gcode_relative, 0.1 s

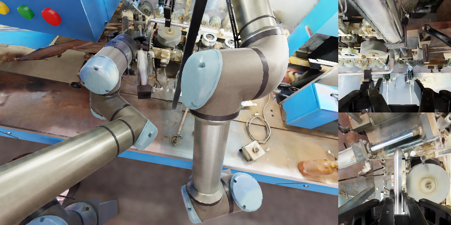R 694 -162 358, -12 3 -99, 92 -38 -12, 15. L 586 -14 388, 89 -32 -31, 34 94 0, 59. Camera 70 1 768, 42 -18 -89, -19 -98 10

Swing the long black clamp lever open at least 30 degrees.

T1 G91 G1 X4.6 Y-1.1 Z0.1 A0.0 B0.0 C3.3 S0.1
T2 G91 G1 X0.0 Y0.0 Z0.0 A0.0 B0.0 C0.0 S59.7
